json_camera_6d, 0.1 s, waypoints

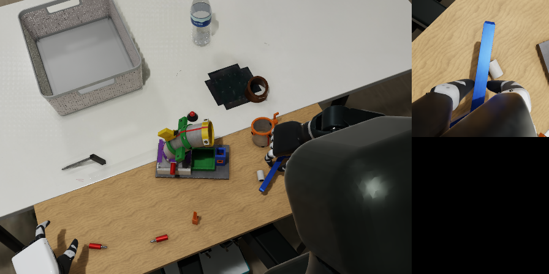R 183 82 1152, -23 68 70, -91 -40 9, 14, tips -22 57 215, -15 89 209, -21 60 145, -42 70 137, -64 81 133. L -339 221 1012, 22 -56 80, -76 -62 -22, 66, tips 22 72 187, 15 156 183, 26 99 132, 45 106 120, 66 117 112. Camera 1107, 0 -48 -88
{"right": {"position": [0.183, 0.082, 1.152], "rotation": [-0.338, 0.617, -0.710, -0.913, -0.398, 0.089], "gripper": 0.014, "thumb": [-0.022, 0.057, 0.215], "index": [-0.015, 0.089, 0.209], "middle": [-0.021, 0.060, 0.145], "ring": [-0.042, 0.070, 0.137], "little": [-0.064, 0.081, 0.133]}, "left": {"position": [-0.339, 0.221, 1.012], "rotation": [-0.615, 0.557, 0.558, -0.757, -0.616, -0.219], "gripper": 0.066, "thumb": [0.022, 0.072, 0.187], "index": [0.015, 0.156, 0.183], "middle": [0.026, 0.099, 0.132], "ring": [0.045, 0.106, 0.120], "little": [0.066, 0.117, 0.112]}}

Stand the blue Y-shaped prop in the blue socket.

{"right": {"position": [0.163, 0.069, 1.134], "rotation": [-0.278, 0.812, -0.514, -0.882, -0.427, -0.197], "gripper": 0.000, "thumb": [-0.022, 0.057, 0.215], "index": [-0.015, 0.089, 0.209], "middle": [-0.021, 0.060, 0.145], "ring": [-0.042, 0.070, 0.137], "little": [-0.064, 0.081, 0.133]}, "left": {"position": [-0.339, 0.221, 1.011], "rotation": [-0.618, 0.555, 0.557, -0.755, -0.616, -0.223], "gripper": 0.073, "thumb": [0.022, 0.074, 0.187], "index": [0.016, 0.155, 0.183], "middle": [0.026, 0.099, 0.132], "ring": [0.045, 0.106, 0.120], "little": [0.066, 0.117, 0.112]}}
